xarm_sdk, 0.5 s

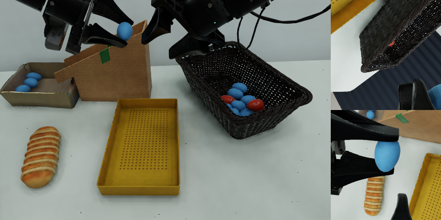R 419 27 224, 32 69 -65, 29 -72 -63, 54. L 456 99 229, 21 -78 -59, 79 -22 57, 36. Camera 29 13 416, 75 2 -66, 1 -100 -2
right.set_servo_cartesian([418.6, 26.9, 224.5, -136.2, -25.5, -0.5])
right.set_gripper_position(462)
left.set_servo_cartesian([455.8, 99.5, 229.3, 136.0, 35.1, 45.5])
left.set_gripper_position(306)

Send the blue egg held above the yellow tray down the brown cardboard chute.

right.set_servo_cartesian([442.6, -28.5, 189.5, -149.1, -20.4, -3.5])
right.set_gripper_position(466)
left.set_servo_cartesian([497.2, 111.2, 231.3, 139.8, 19.7, 41.3])
left.set_gripper_position(0)
